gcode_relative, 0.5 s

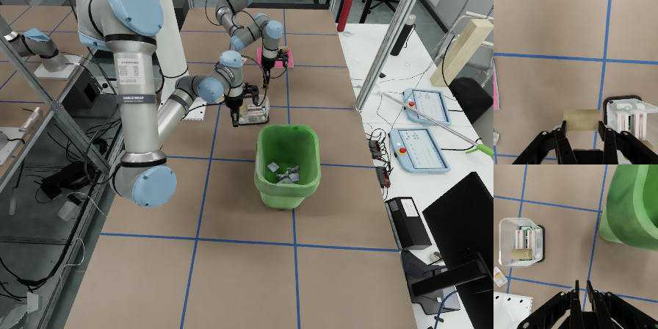R 327 -343 205, 0 0 -100, 14 -99 0, 20. L 455 62 110, -10 1 -100, 5 -100 -1, 61. Camera 425 -1125 1021, -4 57 -82, 100 5 -1

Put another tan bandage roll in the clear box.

T2 G91 G1 X-41.5 Y-92.7 Z51.0 A-0.7 B0.3 C3.2 S49.6
